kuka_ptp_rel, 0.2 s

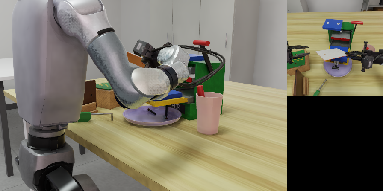R joints -20 -35 12 -2 3 -38 55, 262 -22 206, 22 97 -10, -55 3 -83, 3. L joints -30 79 -44 23 -36 -64 -42, 280 161 212, 38 -90 -23, 64 7 77, 23. Camera -265 -676 291, 61 76 -22, 78 -62 0

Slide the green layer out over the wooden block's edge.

R: PTP_REL {A1 1.33, A2 0.31, A3 -0.05, A4 -8.74, A5 -6.96, A6 11.54, A7 -3.86}
R: GRIP(0.0)
L: PTP_REL {A1 2.27, A2 5.86, A3 -0.59, A4 -7.27, A5 -2.96, A6 8.65, A7 4.38}
L: GRIP(23.9)
